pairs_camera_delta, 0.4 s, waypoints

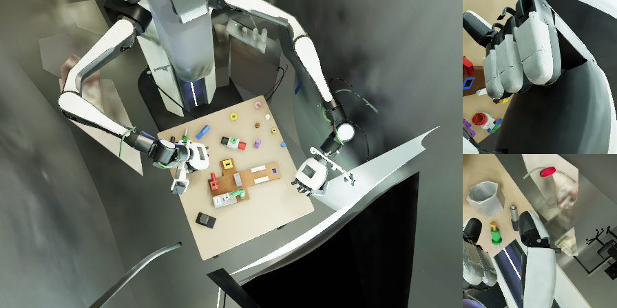R -183 15 1449, -45 -37 81, -86 -6 -51, 46, tips 42 109 67, 46 38 74, 22 75 5, 35 74 -9, 46 75 -28. L 287 111 1417, -14 17 98, -71 67 -22, 34, tips 39 -104 73, 39 -44 75, 22 -73 14, 36 -74 -2, 51 -73 -16. Camera 1452, 0 -28 -96

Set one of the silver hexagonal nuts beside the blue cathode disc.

R: position x=-3 y=+2 z=+8 rotation rx=+0.9 ry=-0.2 rz=+1.1 grip=+6 thumb thumb_x=+0 thumb_y=+0 thumb_z=+0 index index_x=+0 index_y=+0 index_z=+0 | L: position x=+0 y=+0 z=+0 grip=-2 thumb thumb_x=+0 thumb_y=+1 thumb_z=+0 index index_x=+0 index_y=+0 index_z=+0
